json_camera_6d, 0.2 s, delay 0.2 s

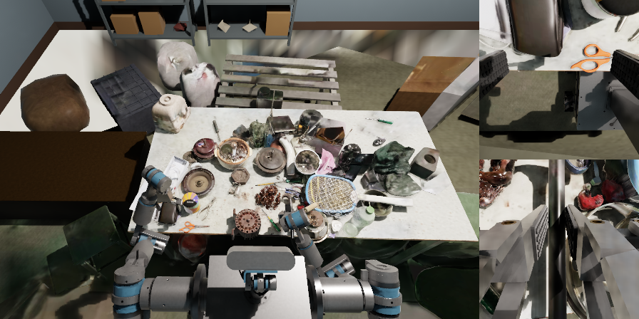R 269 273 1404, 25 3 97, 96 -11 -25, 18. L -343 247 1313, 1 56 83, 100 1 -1, 93. Camera 1372, -1 -56 -83
{"right": {"position": [0.269, 0.273, 1.404], "rotation": [-0.096, -0.994, 0.061, 0.963, -0.108, -0.248], "gripper": 0.018}, "left": {"position": [-0.343, 0.247, 1.313], "rotation": [0.019, -0.832, 0.555, 1.000, 0.013, -0.015], "gripper": 0.093}}

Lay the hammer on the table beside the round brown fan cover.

{"right": {"position": [0.242, 0.225, 1.358], "rotation": [-0.058, -0.997, 0.042, 0.985, -0.065, -0.162], "gripper": 0.000}, "left": {"position": [-0.344, 0.247, 1.313], "rotation": [0.019, -0.831, 0.555, 1.000, 0.013, -0.014], "gripper": 0.093}}
